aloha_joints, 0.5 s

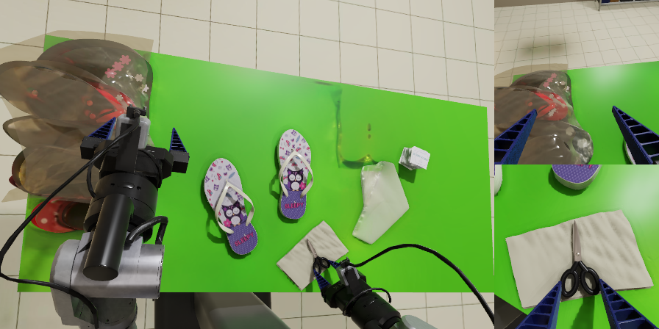R joints 31 -64 43 -126 22 30 -36, 110 -244 22, 48 23 -85, 43 -90 -1, 51. L joints -8 10 8 -138 16 83 93, 441 228 274, 81 -12 -57, -15 -99 -1, 103. Camera 298 196 883, 12 -25 -96, -3 -97 25
[-0.138, 0.169, 0.146, -2.400, 0.274, 1.442, 1.620, 1.00, 0.534, -1.112, 0.749, -2.196, 0.376, 0.525, -0.632, 0.50]

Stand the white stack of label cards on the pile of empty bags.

[-0.138, 0.169, 0.146, -2.400, 0.274, 1.442, 1.620, 1.00, 0.532, -1.111, 0.751, -2.195, 0.376, 0.525, -0.633, 0.73]
